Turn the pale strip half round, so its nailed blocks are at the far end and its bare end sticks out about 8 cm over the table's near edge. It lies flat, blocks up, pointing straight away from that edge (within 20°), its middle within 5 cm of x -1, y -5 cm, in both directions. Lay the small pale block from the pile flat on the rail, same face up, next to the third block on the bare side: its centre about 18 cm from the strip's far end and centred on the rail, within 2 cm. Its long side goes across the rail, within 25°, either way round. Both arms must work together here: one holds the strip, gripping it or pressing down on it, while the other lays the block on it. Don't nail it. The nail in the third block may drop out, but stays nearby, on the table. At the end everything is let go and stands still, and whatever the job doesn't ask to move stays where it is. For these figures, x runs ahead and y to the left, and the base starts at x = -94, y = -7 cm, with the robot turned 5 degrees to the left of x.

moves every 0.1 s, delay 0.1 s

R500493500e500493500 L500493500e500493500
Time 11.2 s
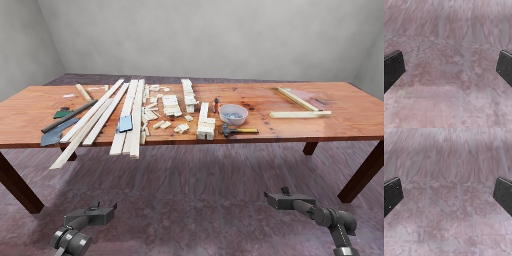C536 R605703389497568573600503502094e612659252 L394712376498567574600498504094e392661238 E500536

R501485500e501486500 L502487499e501486499
R501481501e501482500 L502483499e501482499
R500482501e501482500 L501482499e501482499
R500482500e501482500 L501483499e501482499
R500482500e500482500 L502483499e500482499
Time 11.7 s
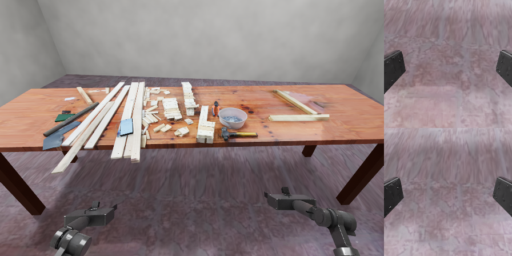C536 R602704392497568573600503501094e608661256 L390713380499567574600498504094e387663243 E500536

R500483500e500482500 L501483499e500482499
R500482500e501482500 L501483499e501483499
R500482500e501482500 L501483499e501483499
R500482501e500482500 L501483499e501483499
R500482501e500482501 L501482499e501482499
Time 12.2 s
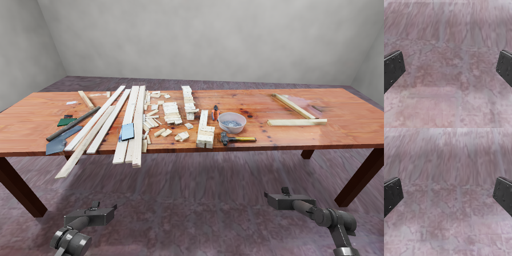C535 R607703386498568573600503500094e613661249 L395712375499567574600498503094e392663237 E500536

R501489500e501489500 L501489499e500489499
R501496500e501496500 L501497499e500497499
Re500500500 Le501500499
Re500500500 Le501500499
Re501500500 Le500500499
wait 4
R493494501500499500500 L506493499498499500500
R487489502500497500500 L511487497496498499500
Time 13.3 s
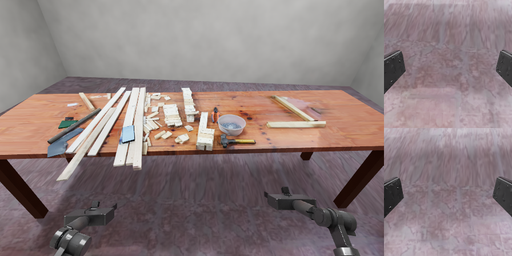C536 R608700388498568573600503501094e613657253 L397709376499569573600497504094e396659243 E500536

R473478504500494500500 L524473494490497498500
R460468505500492500500 L533461492486495498500
R452462507501490500500 L540453493484494497500
R449460507501489499500 L542451491482493496500
R448458508501489499500 L543448491482493496500e533479568
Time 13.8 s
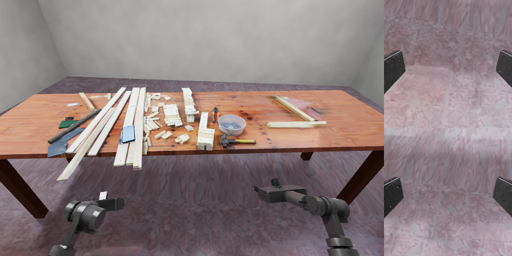C536 R588684390487568572599502516094e609655260 L414691371497586551599496514094e411655260 E500536

R448458508501488500500 L543448491482493497500e527471570
R448458507500488500500 L541449492482494497500
R448458507500489500500 L543448492482494496500
R448457508501488500500 L543448496482494497500e530450562
R448457508501488500500 L543448501482494497500e524444560
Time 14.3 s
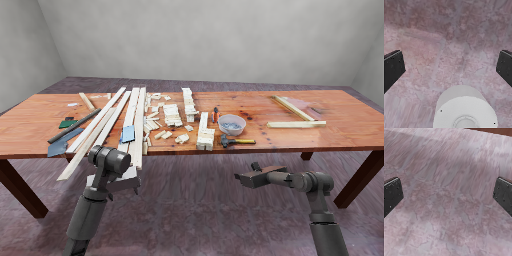C536 R561662394472568568593501537094e601650276 L437665366497598518596497529094e428636294 E500536

R454461507501490500500 L535454517485495498500
R458466506500492500500 L530460532488496497500
R472477504500495500500 L518475542493498498500e493446543
R484486502501497500500 L508486547e480453537
R494495501 L499493548
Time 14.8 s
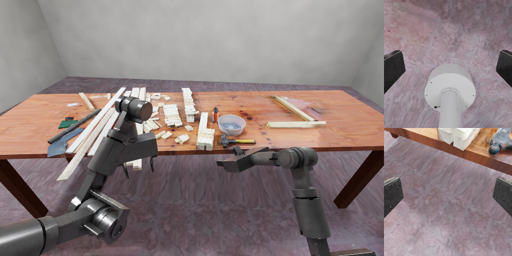C536 R542647397463567565587501549094e593643288 L449648383500600500594500534094e433608318 E500536

R498499500 L498497547
L498496535
L499496522e487470515
L500498510e489484509
L498499503
